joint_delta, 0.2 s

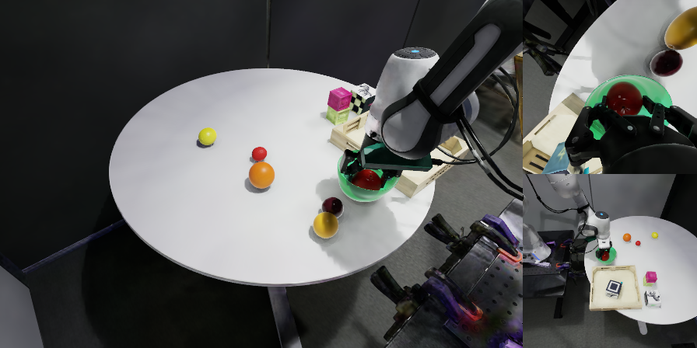R joints -5 23 1 -143 -1 166 41, 461 -32 43, 0 0 -100, 68 73 0, 82. Camera 215 512 603, 55 -45 -70, -62 -78 1

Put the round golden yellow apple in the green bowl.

R508420505481503436510499
